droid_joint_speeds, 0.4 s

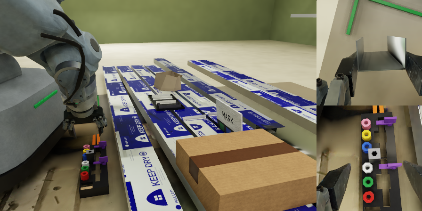R joints -28 28 -61 107 9 -9 -33, 185 -108 138, -13 54 -83, 97 23 0, 64. L joints 78 11 69 -106 -126 -38 12, -61 565 186, 23 14 -96, 53 -85 1, 50. Camera 379 -722 448, 1 94 -34, 100 -1 0

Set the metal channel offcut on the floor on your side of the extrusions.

[0.00, 0.00, 0.00, 0.00, 0.00, 0.00, 0.00, 0.38, 0.05, -0.31, 0.22, 0.41, -0.35, -0.12, 0.39, 0.61]
